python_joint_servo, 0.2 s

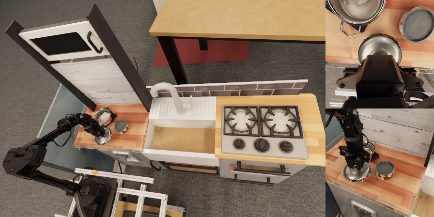R joints 14 5 38 -1 49 7, 240 68 173, -4 0 -100, 14 -99 -1, 17. Camera 35 -498 875, 43 35 -84, 21 -94 -28
arm.servo_j([0.240, 0.091, 0.656, -0.015, 0.858, 0.116])
arm.gripper.move(0.017)

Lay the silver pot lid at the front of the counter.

arm.servo_j([0.231, 0.126, 0.701, -0.016, 0.734, 0.111])
arm.gripper.move(0.000)
